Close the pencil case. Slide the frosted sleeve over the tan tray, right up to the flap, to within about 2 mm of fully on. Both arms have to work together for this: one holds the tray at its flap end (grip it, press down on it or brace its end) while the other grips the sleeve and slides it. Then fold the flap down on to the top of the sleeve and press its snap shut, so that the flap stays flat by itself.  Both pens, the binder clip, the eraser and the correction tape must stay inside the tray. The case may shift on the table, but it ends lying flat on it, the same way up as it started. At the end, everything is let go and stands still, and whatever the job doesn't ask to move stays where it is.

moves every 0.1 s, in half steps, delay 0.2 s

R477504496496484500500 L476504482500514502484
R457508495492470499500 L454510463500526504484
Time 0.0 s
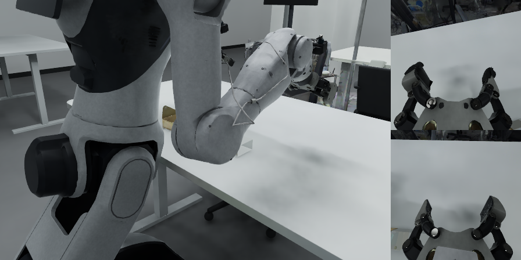C521 R589564489553557562575502434121e506559396 L532561595570559541550501414120e423551533

R473506491494480499500 L457510478500516504490
R471508491494484499500 L459510476500514502483
R457508491494480499500 L450510465500518502484
R448512487494476501500 L437516460502520504490
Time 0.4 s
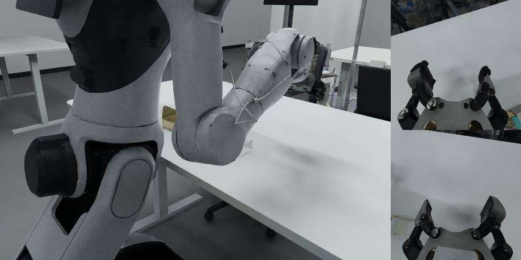C521 R582565488544559567584500446121e506558392 L526563590574560532539501408103e415551533

R471508491496486500500 L459510476502512504500
R471508491494486499500 L459512474500512504484
R457510493494480499500 L452512463500518502484
R449512489494476499500 L439518458500520504490
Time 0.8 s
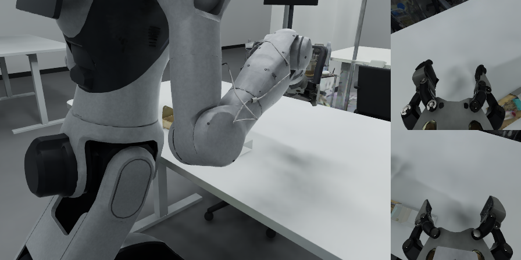C521 R574567487535562571590498457121e505556386 L517565583576561523527502404088e404550530

R469508491496486500500 L459512474500512502500
R469508491496486500500 L459512474500512502485
R457510493494480499500 L450514463500518502485
R449514489494476499500 L439520458500520504490
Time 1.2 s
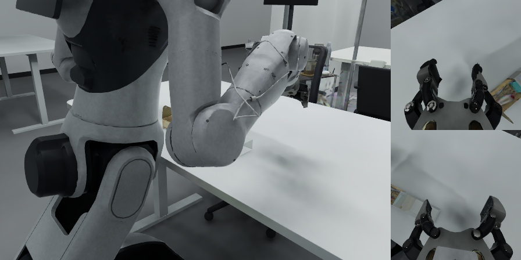C521 R567568486526564572595497469121e504554382 L509567576577562515517503402075e395548528

R467510493496484500500 L461514474500512504500
R469510493496484500500 L461514474500514504484
R459512492494478499500 L452516463500520502484
R449516491492476499500 L439524456500520504490
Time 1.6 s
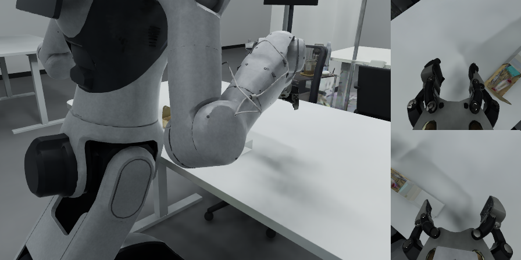C521 R558570484515566573599495484121e504551377 L499570569577563505504503400058e385543524

R467510495496486498500 L461516474500510504500
R467510493496484500500 L463516472500514504484
R457514493494476501500 L456518462502522502484
R455516493492476499500 L452524463500520504490e450452505
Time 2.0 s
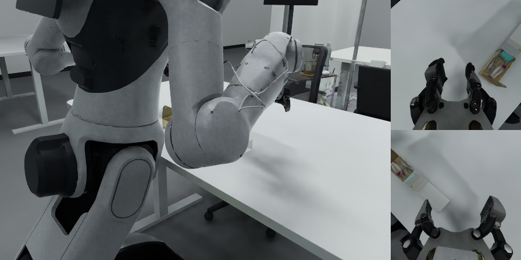C521 R550573483506569572600494497121e505549373 L491573561576564496492503400043e377538521

R455520493492474499500 L452526461501520506483e450444517
R451520491492468499500 L445532456501526506484
R467518491494476499500 L458526464498522504490
R469520493494474499500 L463528470499520506483e476458525
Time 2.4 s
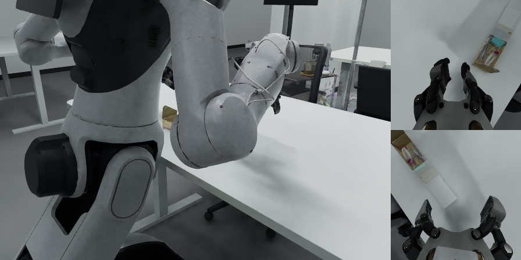C521 R542575482495572569599494513121e508547371 L483576555574565486479504402025e370531521

R463522494492470501500 L462530466500526504484e476452537
R475516495494480501500e547480491 L467528473501520506494
R483516496494478499500e555476492 L473526477499518506500
R481520494492474497500 L479526476500522504500e496470541
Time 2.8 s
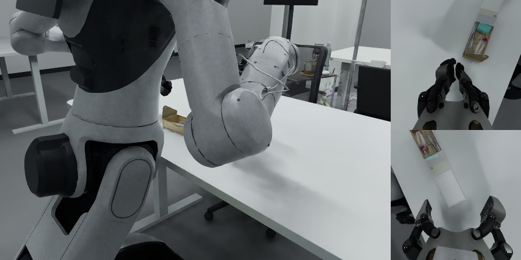C521 R534579480481575563594495533121e513545370 L475581547570567473461503408000e365524525

R483518496494478499500 L482524480500520502500e495462549
R488516497494478499500e551482507 L482524482500520504500
R492516499494478499500e559476508 L486522485500518504500
R498514498494480499500 L493516489500516504500e509472549
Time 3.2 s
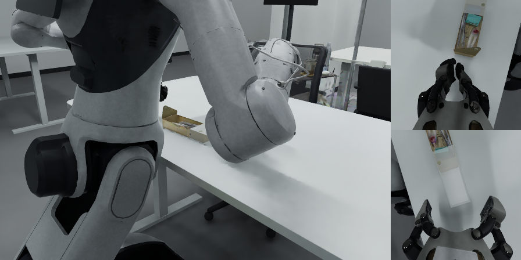C521 R529583479472578556587496549121e523542370 L471586542563568463448502415000e364518532

R496510498496484500500 L495514492500514502500e508460557
R500506498498492498500 L493512495500510502500
R500506498496490498500e539478506 L493512495500510504500
R500510498494482499500e552474513 L495510494500514504500e519472548
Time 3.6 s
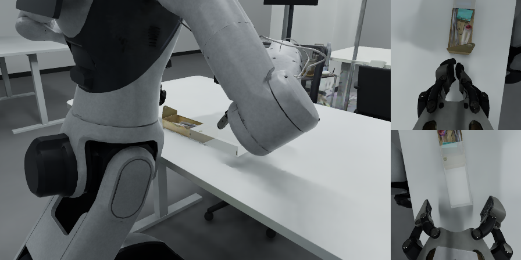C521 R528585479465579550580498559121e530540371 L470589540558569457439502420000e365514539

R504512498494480499500 L497512494500518502500e524466558
R502508500496482498500 L494514497500516504500
R502504502498490498500e523490512 L498508500500508502500
Re516488502 Le505492512
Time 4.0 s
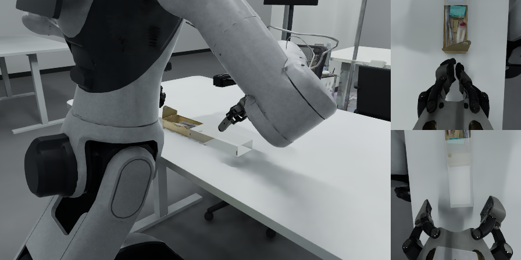C521 R527587478460581542573500569121e538536374 L469591538552570451431500427000e369510548

Le503490510
hold
hold
hold
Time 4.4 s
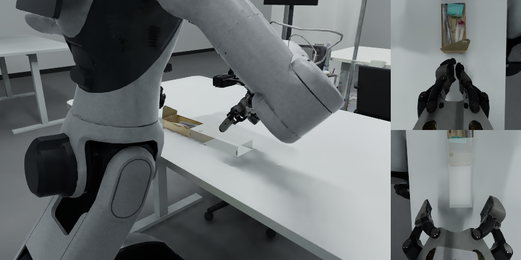C521 R527587479459582541570500571121e540535375 L468592538550571450429500429000e370509550

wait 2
R513516505 L504518498
R525534511 L510538497
R517542510500498502500 L515542492500498500500e519520508
R505540506e513494509 L517532490e520508518
R498536500e520484502 L511524491
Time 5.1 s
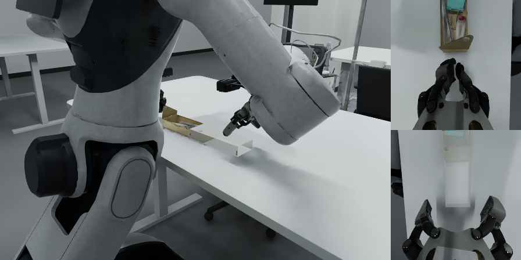C521 R531592480460582541570499571121e540537377 L470597538551571451430500429000e372512549

R504522496 L508514495
R500516498 L507510493
R500516500e516488502 L509508491500498500500e512490517
R496518500e521482504 L509508489e512486523
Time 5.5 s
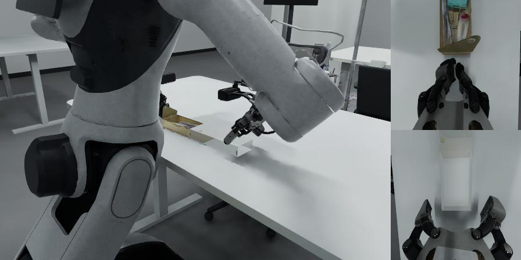C521 R531598480459582540570500572121e542536378 L472601537551571451430501428000e374514551

R502516498 L505506493
R500514500500498498500 L507506491
R498514500 L507506493
R496512500e519484506 L507506493e509498509
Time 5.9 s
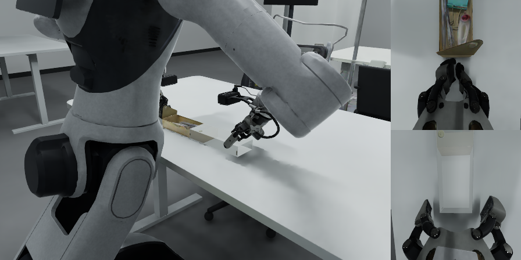C521 R531600480459582540570500572121e544534378 L473602535551571451431500428000e376513553

R496510498e525478505 L506504495e509494513
R504506496498498500460
R500502500498498500460
R500500502500498500460
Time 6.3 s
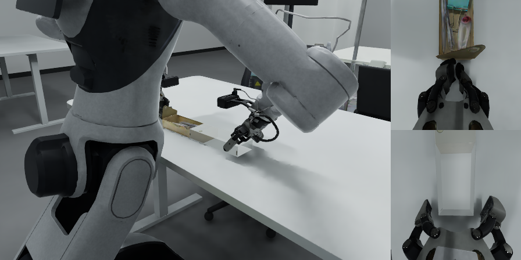C521 R531603480459582540569500572115e546532379 L475603534551571451431500428000e377514554

R498498502500500500460
R498500500500500500460
R498500500500500500460
R498500500500500500460
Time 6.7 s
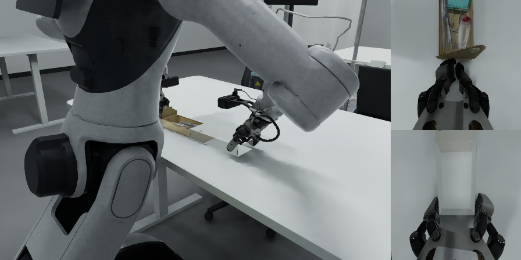C521 R531603480458582540569500572085e547532379 L475603534551571451431500428000e377514555

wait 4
R496500502
R494500505
R489500511
R485500514e515492512
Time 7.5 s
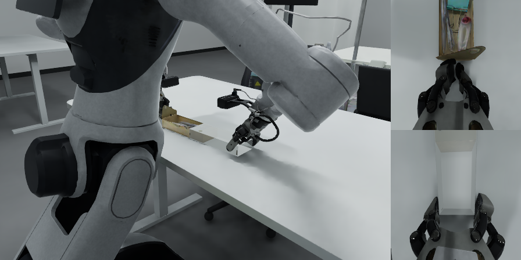C521 R531603480459582540569500572084e547532379 L475603534551571451431500428000e377514555

R476500521e516494518
R474500523
R463500534
R454500541
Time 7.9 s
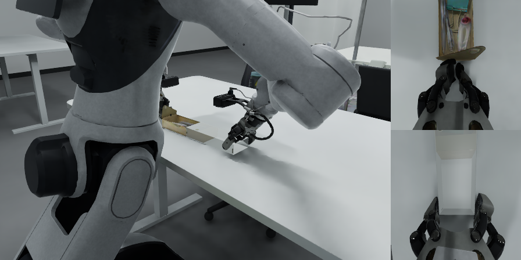C521 R527603483459582540570500572084e548532382 L475603534551571451431500428000e377514555

R450500544
R450500544e500520542
R453500545e500520542
R456500541
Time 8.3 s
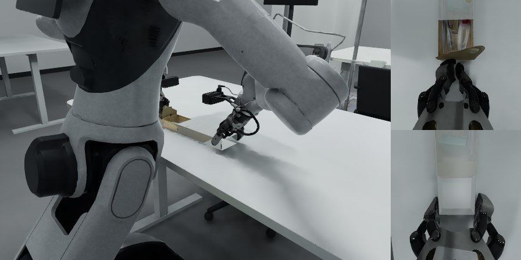C521 R519603491459582540570500572084e547537389 L475603534551571451431500428000e377514555

R471500525
R476500523
R478500524
R476500525
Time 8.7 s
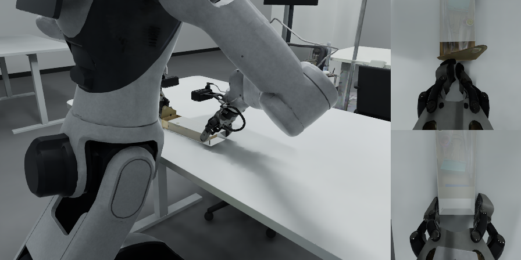C521 R511603498459582540569500572084e547541396 L475603534551571451431500428000e377514555

R482500520
R486500518
R487500513
R491500511
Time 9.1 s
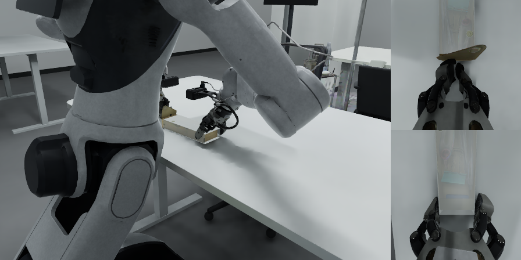C521 R507603502458582540569500572084e545543400 L475603534551571451431500428000e377514555

R493500511
R493500511
R493500509
R496500502
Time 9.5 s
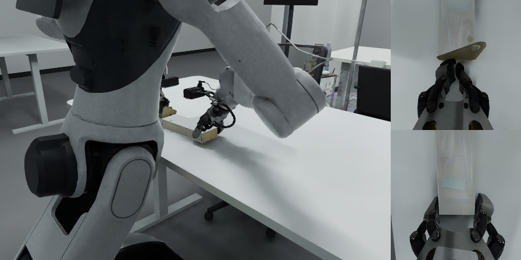C521 R505603504459582539569500572084e545544402 L475603535551571452431500428000e377514555

R500500498 L501500494
L501500494
L501500494
L500500496
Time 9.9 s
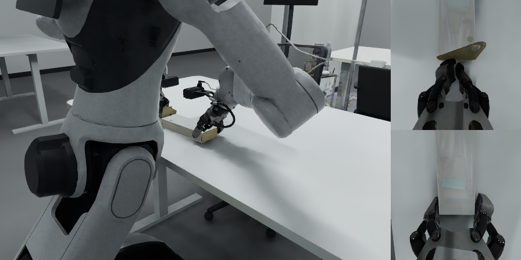C521 R505603504459582539569500572084e545544402 L475603535551571452431501428000e377513555

L500500496
L500500496
L500500496
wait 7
L493476491
R500500500 L486454485
L491444477
L495452476
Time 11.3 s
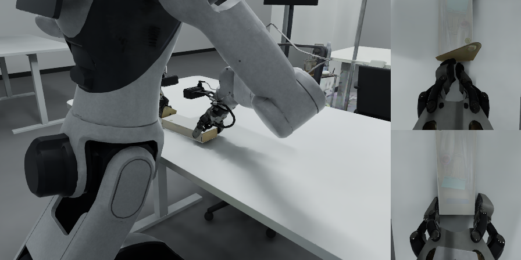C521 R505603504459582540569500572084e545544402 L474602534551571452431500427000e377512555

L510464465
L520476460
L517486474
L520500480
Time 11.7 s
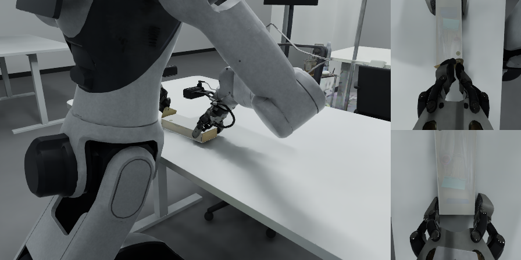C521 R505603504459582540569500572084e545544402 L475592526551571451431500428000e375504557

L520512482
L522510478
L515506488
L510510495
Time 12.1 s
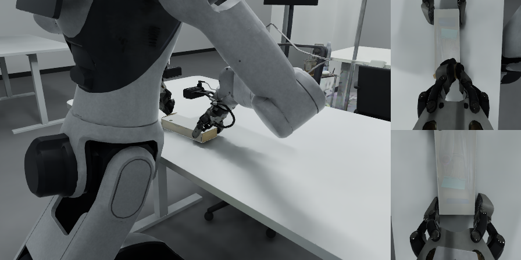C521 R505603504459582540569500572084e545544402 L478592521551571451431500428000e376510555

L506516497
L502514502
L500512504
L503512506
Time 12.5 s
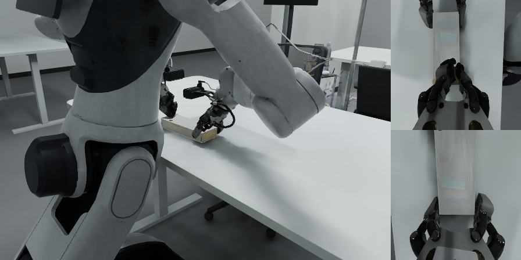C521 R505603504459582540569500572084e545544402 L481594518552570451431500428000e377514554

L502514502
L500510504
L497510506e503496506
L497506506
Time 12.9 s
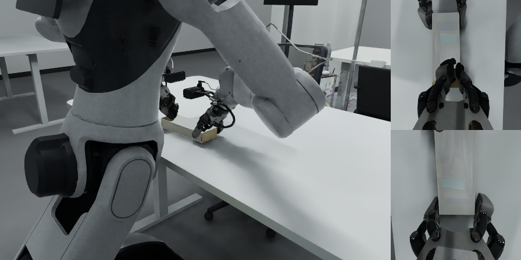C521 R505603504459582540569500572084e545544402 L482595518552570451431501428000e377516553

L500502504
L500502504
L498504504
L498504504
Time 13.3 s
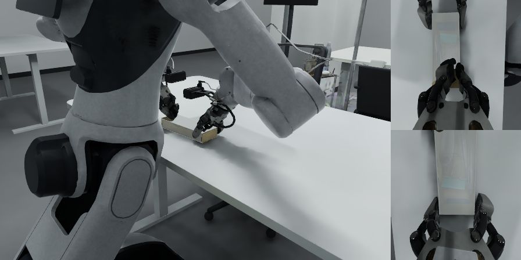C521 R505603504459582540569500572084e545544402 L482595518551570451431500428000e378516554

L498504504
L498504504
L498504504
L498504504
L498502504
L498502504
L498502504
L498502504
L498502502
L498502502
L498502504
R500500500500500500514 L500496500
L504490496
R500500500500500500535 L495468507
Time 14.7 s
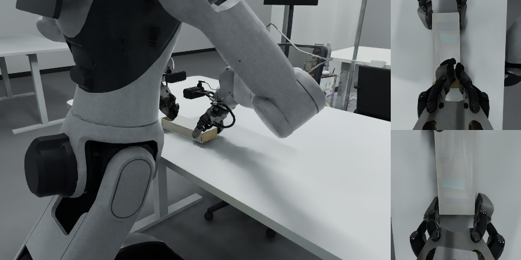C521 R505603504459582540569500572084e545544402 L482595518551571451431500428000e378516554

R500498498502498500526 L488450521
R500492498502498500516 L480448536
R500490498 L476452539
R502466500 L472454539
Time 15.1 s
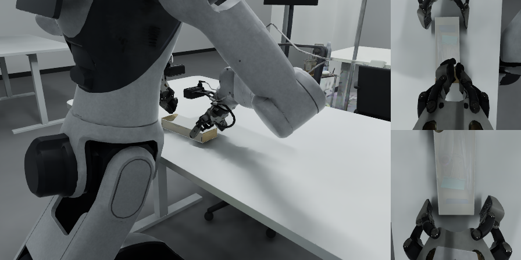C521 R505603504459582540569500572118e545544402 L480589519551570451431500428000e377509557

R504444500 L472456539
R510432497 L470458539
R513434493 L470458539
R521436488 L468458540
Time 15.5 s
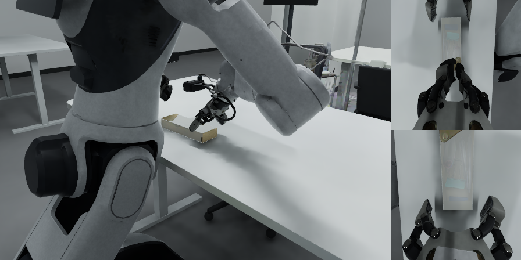C521 R505596504458582539569500573119e547542401 L475579527552570451431500427000e378489563

R522438484 L466460540
R517464490 L479478526
R508486499 L493494511
hold
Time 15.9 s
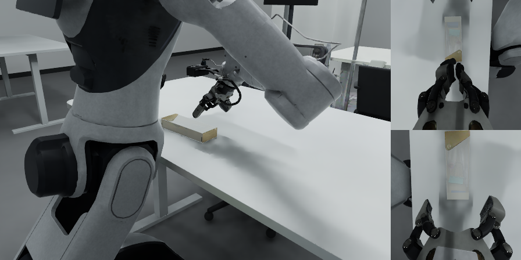C521 R508584501458582540569500573119e550539399 L470572534551570451431500428000e385466566

hold
hold
hold
hold
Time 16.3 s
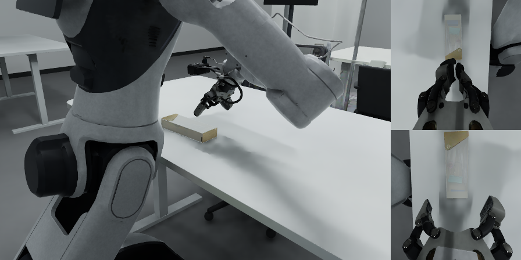C521 R509583501458582540569500573119e551538399 L469571535551571451431500428000e386464565

hold
hold
hold
hold
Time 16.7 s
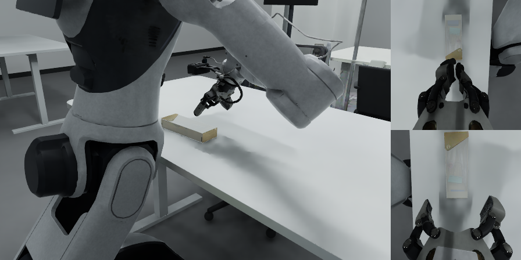C521 R509583501458582540569499573119e551538399 L469571535551571451431500428000e386464565

hold
hold
hold
hold
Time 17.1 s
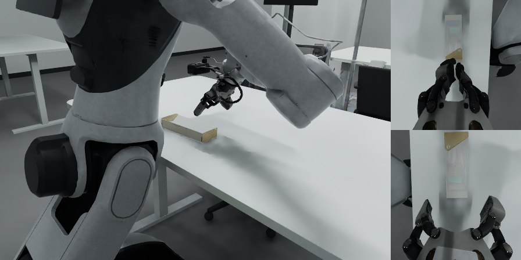C521 R509583501458582540569499573119e551538399 L469571535551571451431500428000e386464565

done
